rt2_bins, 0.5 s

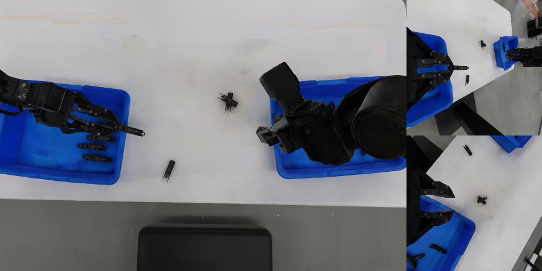R 428 -145 122, 21 15 -97, 57 -82 -1, 34. L 425 220 120, -16 -69 -71, -97 23 0, 13. Camera 300 8 851, 14 0 -99, 2 -100 0

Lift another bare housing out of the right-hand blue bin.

0 147 74 113 118 143 88 171 135 180 127 138 125 153 255
